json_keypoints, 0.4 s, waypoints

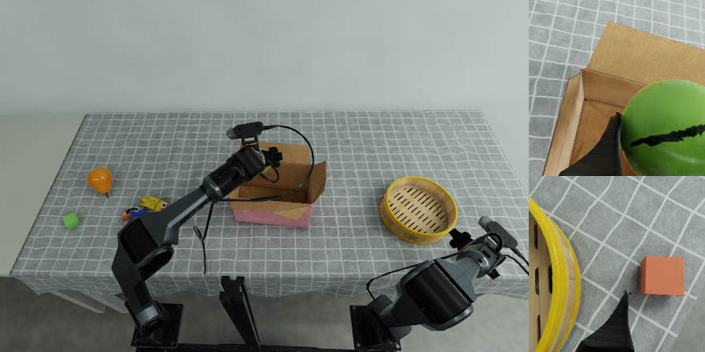R 174 -574 83, 27 -46 -85, -87 -49 -1, 59. L 379 27 243, 60 -5 -80, 10 -99 14, 75. Camera -154 -21 939, 57 3 -82, 2 -100 -2
{"right": {"points": [141.0, -518.7, 185.0, 207.8, -554.2, 83.9, 139.3, -593.1, 82.9]}, "left": {"points": [306.7, 33.5, 338.9, 383.9, -19.2, 250.0, 374.5, 74.0, 236.9]}}

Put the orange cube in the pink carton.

{"right": {"points": [140.9, -518.9, 184.9, 207.8, -554.4, 83.8, 139.2, -593.2, 82.8]}, "left": {"points": [308.6, 25.7, 334.8, 384.8, -17.5, 243.0, 375.0, 63.6, 233.5]}}
